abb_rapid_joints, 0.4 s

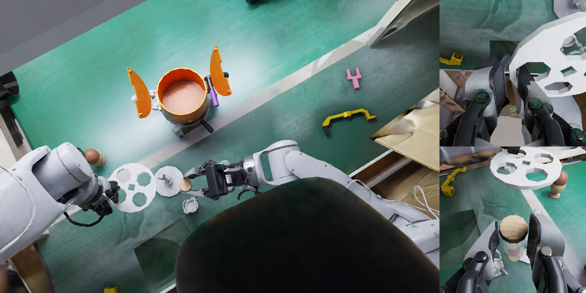R joints -86 -62 58 -114 -67 -40 17, 287 65 198, 19 96 -19, 98 -19 1, 31. L joints -50 -54 68 -111 -73 35 -39, 320 252 201, -17 -3 -98, 23 -97 -1, 8. Camera 192 19 1037, 18 -7 -98, -37 -93 0
T_ROB_R: MoveAbsJ [-85.7,-61.9,57.6,-113.8,-66.5,-40.2,17.1], vmax, fine, tool0;
T_ROB_R: g_MoveTo 30.7;
T_ROB_L: MoveAbsJ [-50.1,-54.1,67.9,-110.7,-73.1,34.6,-38.5], vmax, fine, tool0;
T_ROB_L: g_MoveTo 7.5;

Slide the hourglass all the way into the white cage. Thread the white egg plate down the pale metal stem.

T_ROB_R: MoveAbsJ [-78.9,-59.9,51.3,-114.8,-60.1,-42.7,24.6], vmax, fine, tool0;
T_ROB_R: g_MoveTo 20.0;
T_ROB_L: g_MoveTo 0.0;
